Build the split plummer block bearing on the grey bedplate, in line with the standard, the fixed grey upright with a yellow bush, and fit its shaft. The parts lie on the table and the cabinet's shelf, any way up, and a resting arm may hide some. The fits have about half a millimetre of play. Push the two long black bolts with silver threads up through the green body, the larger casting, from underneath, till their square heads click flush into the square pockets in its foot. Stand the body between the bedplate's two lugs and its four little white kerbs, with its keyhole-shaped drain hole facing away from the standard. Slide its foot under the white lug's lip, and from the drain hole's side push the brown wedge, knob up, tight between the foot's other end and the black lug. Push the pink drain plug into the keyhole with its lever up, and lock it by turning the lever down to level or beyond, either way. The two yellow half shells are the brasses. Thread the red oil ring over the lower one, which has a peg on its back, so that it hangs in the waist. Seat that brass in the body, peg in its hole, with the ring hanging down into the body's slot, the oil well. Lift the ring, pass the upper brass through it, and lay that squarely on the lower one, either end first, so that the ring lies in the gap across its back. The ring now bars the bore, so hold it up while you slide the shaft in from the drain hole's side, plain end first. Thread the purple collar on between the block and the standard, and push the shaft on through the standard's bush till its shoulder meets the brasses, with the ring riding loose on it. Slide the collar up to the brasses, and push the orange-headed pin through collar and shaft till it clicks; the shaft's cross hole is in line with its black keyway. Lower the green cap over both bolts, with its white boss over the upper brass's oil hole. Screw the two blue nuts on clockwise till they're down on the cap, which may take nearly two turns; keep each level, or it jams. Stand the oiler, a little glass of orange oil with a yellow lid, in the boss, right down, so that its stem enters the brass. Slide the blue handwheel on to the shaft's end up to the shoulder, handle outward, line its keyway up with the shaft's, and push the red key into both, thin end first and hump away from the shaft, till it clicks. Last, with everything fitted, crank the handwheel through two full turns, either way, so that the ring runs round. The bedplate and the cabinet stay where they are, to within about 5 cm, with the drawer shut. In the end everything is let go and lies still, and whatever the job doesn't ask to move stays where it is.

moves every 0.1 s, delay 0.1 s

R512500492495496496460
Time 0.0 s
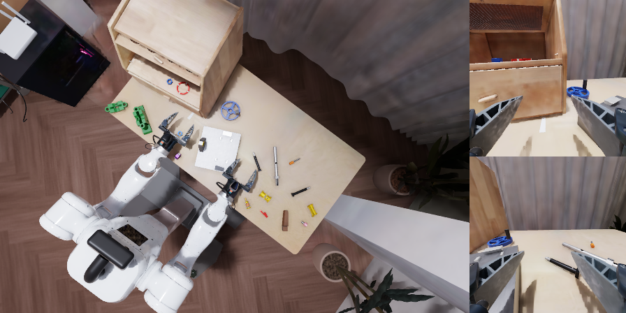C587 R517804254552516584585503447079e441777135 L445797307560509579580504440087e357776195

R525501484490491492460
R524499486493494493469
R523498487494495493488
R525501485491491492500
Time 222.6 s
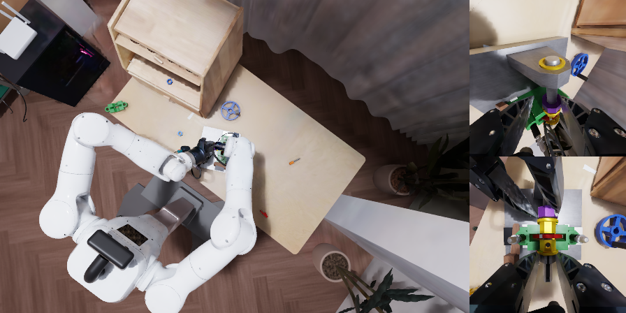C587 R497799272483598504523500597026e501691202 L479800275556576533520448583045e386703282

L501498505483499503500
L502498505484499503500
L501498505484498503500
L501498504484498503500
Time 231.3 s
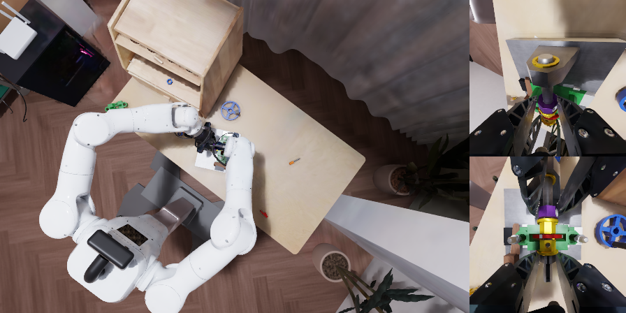C587 R497799272483598504523500597026e501691202 L479799275539584463522530593032e388703281

L500500500499500500468
L500500500500500500468
hold
hold
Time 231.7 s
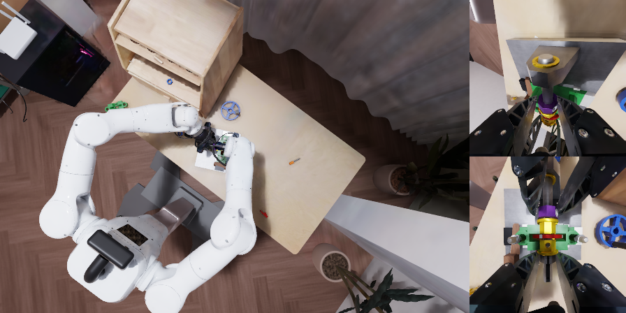C587 R497799272483598504523500597026e501691202 L479799275539584463522531593032e388703281

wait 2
L500500500502500499490
L500500500504500499490
L500500500507500499490
L500500500509500498490
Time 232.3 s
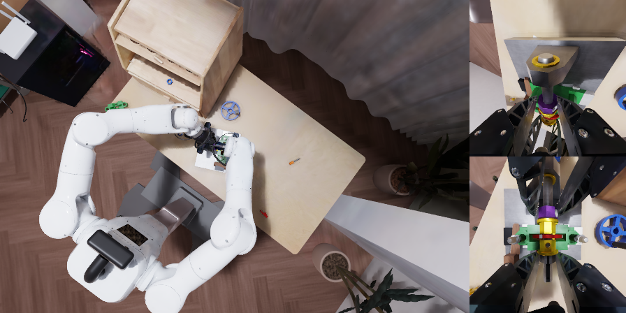C587 R497799272483598504523500597026e501691202 L479799275541586468522525594032e387702282

L499500500511500498490
L499500500512500497490
L499500500513500497490
L499500500513500497490
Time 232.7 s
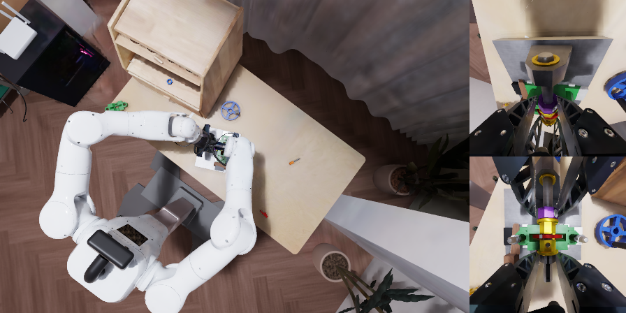C587 R497799272483598504523500597026e501691202 L480799275544588483523507597032e384700282

L499500500512500498490
L499500500512500498490
L499500500513501497490
L499500500512501497490
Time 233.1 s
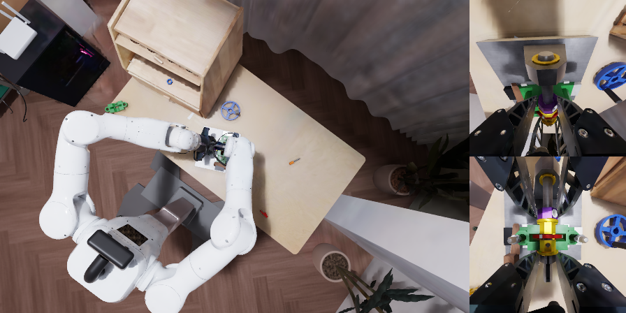C587 R497799272483598504523500597026e501691202 L480799276548588499523488597032e383698282

L499500500512500498490
L499500501512500498490
L499500500513500497490
L499500500513500497490
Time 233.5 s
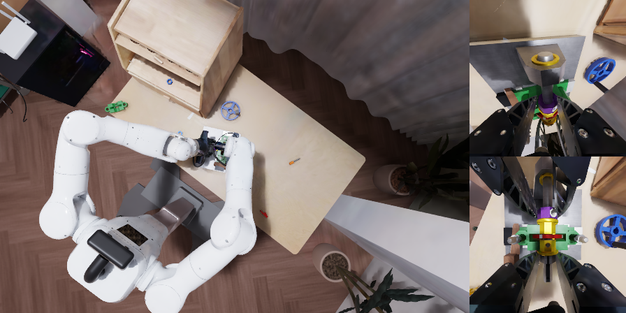C587 R497799272483598504523500597026e501691202 L480799276552584517522468592032e384699282

L500500500512500498490
L500500500512500498490
L500500500513500497490
L500500501513500497490
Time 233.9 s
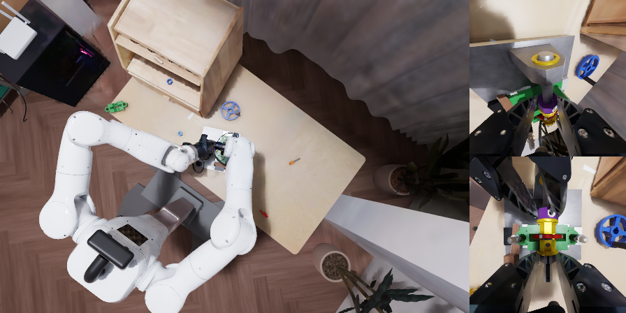C587 R497799272483598504523500597026e501691202 L480799276555577532520451585032e388700281

L499500500513501498490e512503497
L499500501513500498490e513504497
L499501501511500497490
L500500500510500498490
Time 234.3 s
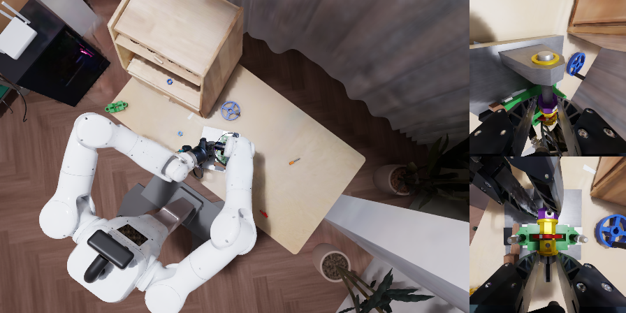C587 R497799272483598504523500597026e501691202 L480799276558569544518436575032e392703280

L499500501508500499490
L499500500506500499490
L499500500503500499490
hold
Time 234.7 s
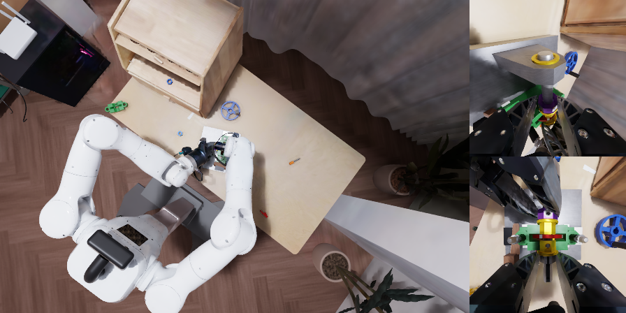C587 R497799272483598504523500597026e501691202 L480799276559565549517431571032e394705280

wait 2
L501500500
hold
L502500500
L503500499
L503500499
hold
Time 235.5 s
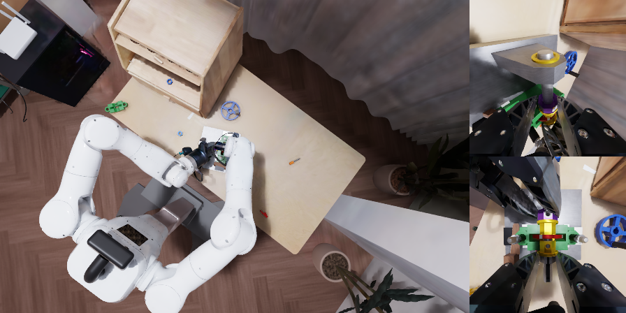C587 R497799272483598504523500597026e501691203 L480799276559565549517431570032e394705280

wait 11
R500500500499499500514 L502500500500500500516
R500501500499499500510 L502500500500500500516
R500501499500500499507 L501500500500500500513
R503503496
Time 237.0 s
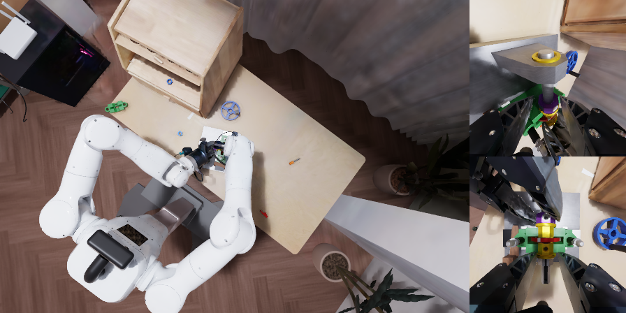C587 R496799273483598505522499597035e501691203 L481799276558565549518431570046e394705280

R503502496
R503501498
R503501498
R503501499
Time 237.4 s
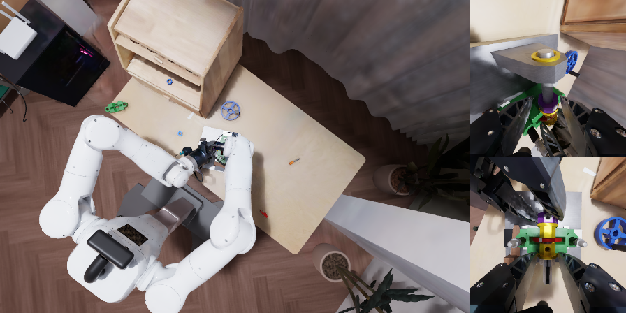C587 R496799272483598504522500598035e501691203 L481799276559565549517431570046e394705280

R502501500
hold
hold
R503489499500500500505 L494493494
R505477499500500500505 L488486489
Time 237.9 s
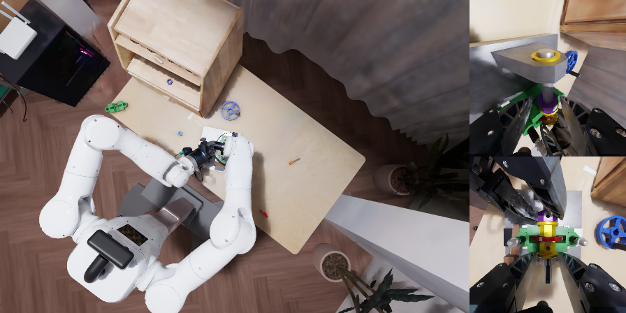C587 R497798272483599503522501598037e501690202 L480798275558565549517431570046e393704280

R516480498501497496500 L485482488
R523489495501494492500 L484482489499500499500
R529500490501493488500 L483480500493499496500
R532507490502491487500 L481477511488499493500
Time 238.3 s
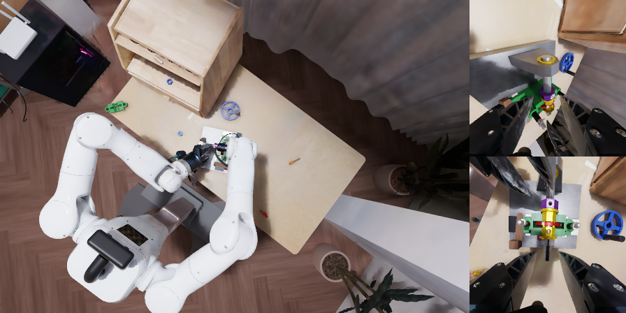C587 R506793270494600505515496599039e501686200 L474791272560566546516434574046e386700281

R520507492501494492500 L487483513492499494500
R520507492501495491500 L486489511492499495500
R528508492502492487500 L484488514488499493500
R520506491500494492500 L487490515492498495500
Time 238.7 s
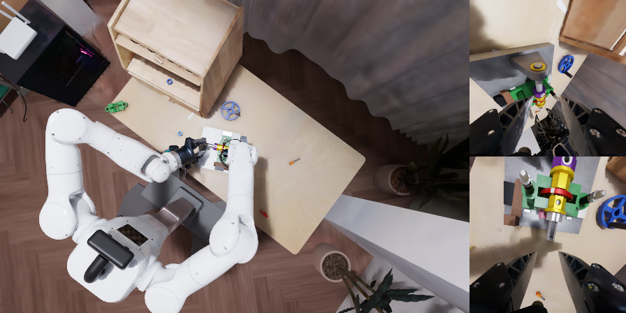C587 R518797266511599507502493600039e502684199 L468784279566566536508446584046e368695282

R521506492500494492500e504501496 L487495513491498495500
R529508492502492488500 L485496514487499493500
R519508491501495492500 L487497515492498496500
R519508491500495491500 L487498516492498495500
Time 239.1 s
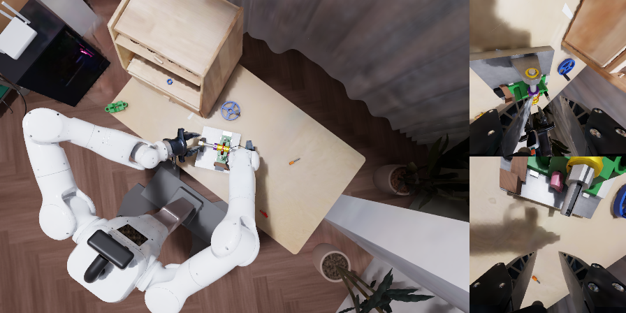C587 R526799263522597510493492599039e503684198 L463782283570566529503456590046e355694281

R529509492502492487500 L485499516488499493500
R520508492500494492500 L486501517492498495500
R519509490500495492500 L487500515492498495500
R528509492502492488500 L484500516488498493500
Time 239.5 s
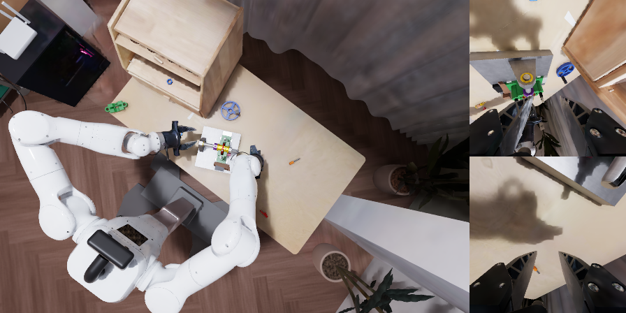C587 R537802262536592516482490598039e503684198 L459782287575563519500471596046e345696278

R519509490500494492500 L487500516492498495500
R520509490500495491500 L487500516492498495500
R528509492501492487500 L485499517488499493500
R519510490499494492500 L486501517492498496500
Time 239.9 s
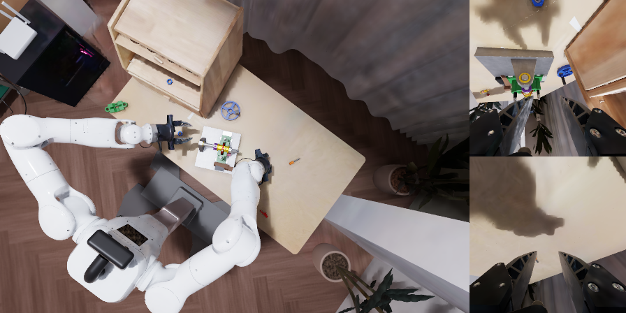C587 R548805259549584522470493595039e504687198 L453781293581558511497487599046e337699276

R518508492500495493500e505509498 L488502515493498496500
R522507494502494490500 L488501512490499494500
R522510490501495491500 L486502516491498495500
R511506494500497496500 L492501510496498498500
